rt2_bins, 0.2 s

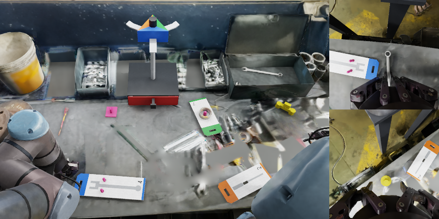R 311 -478 61, 0 1 -100, 54 84 0, 87. L 345 282 19, 0 0 -100, -13 99 0, 11. Camera 5 3 847, 59 -4 -81, -3 -100 3

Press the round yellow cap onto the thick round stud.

0 128 128 128 128 128 128 0 128 128 132 128 128 128 254
